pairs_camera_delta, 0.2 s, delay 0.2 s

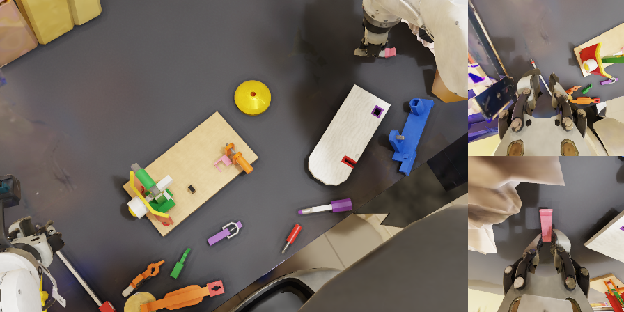R 284 -224 1070, 10 28 96, -11 96 -27, 16. L -311 121 821, -12 -24 96, 97 -24 6, 15. Camera 1001, 0 -27 -96

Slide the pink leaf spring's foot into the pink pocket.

R: position x=-1 y=-10 z=-30 rotation rx=+0.2 ry=-0.1 rz=-0.2 grip=-16 | L: grip=+1
